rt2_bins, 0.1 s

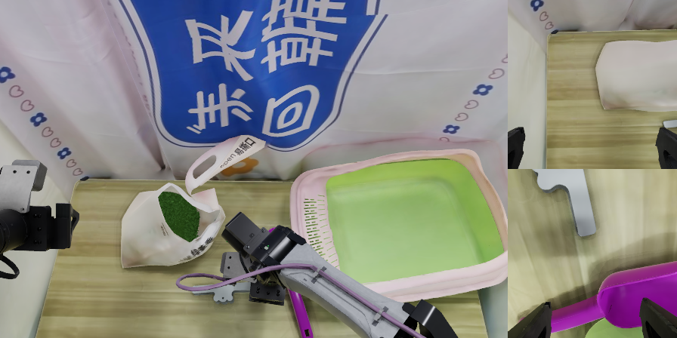R 243 -22 99, 4 3 -100, 100 -7 4, 58. L 275 355 329, 51 0 -86, 2 -100 1, 90. Camera 71 -5 943, 45 3 -89, 6 -100 0

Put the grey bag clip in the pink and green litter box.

0 128 138 122 127 129 134 97 128 128 128 128 128 128 0
